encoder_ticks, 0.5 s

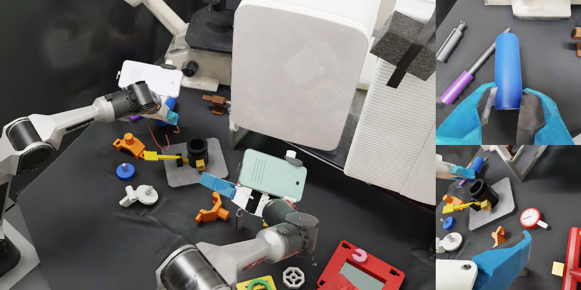R joints -15 94 -58 67 62 61, 389 -142 134, 47 69 -56, 51 -73 -47, 135. L joints -21 124 -105 31 57 81, 544 179 30, 56 22 -80, 36 -93 0, 27. Camera -191 -482 1119, 53 34 -78, 54 -84 0
1876,3118,1392,2810,2759,2738,135,1813,3460,854,2405,2692,2967,27

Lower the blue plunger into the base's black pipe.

1876,3118,1392,2810,2759,2738,135,1840,3317,854,2251,2805,2874,0
